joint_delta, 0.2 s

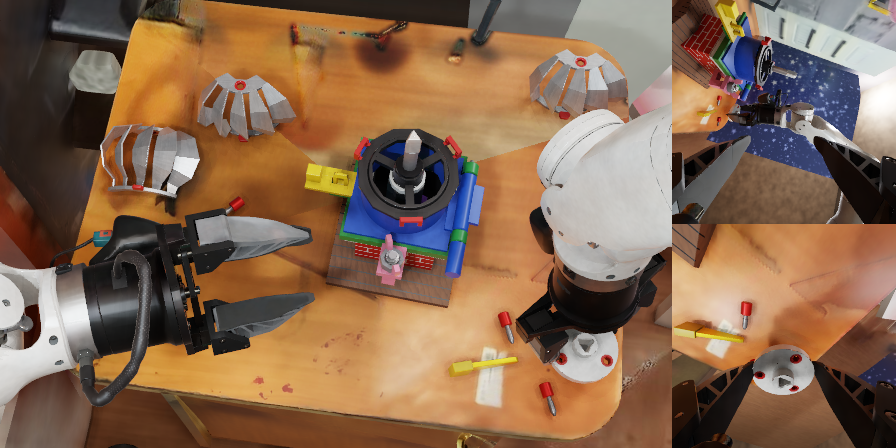R joints 5 -80 -78 -79 142 33 -1, 335 -225 41, -20 -10 -97, 45 -89 -1, 68. L joints 45 -32 3 -88 -141 37 -36, 349 45 222, 22 -97 -4, 28 2 96, 81. Camera 95 19 924, 39 -1 -92, -2 -100 0

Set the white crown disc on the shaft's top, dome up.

R518508499476491484501459 L496480501510498500514501
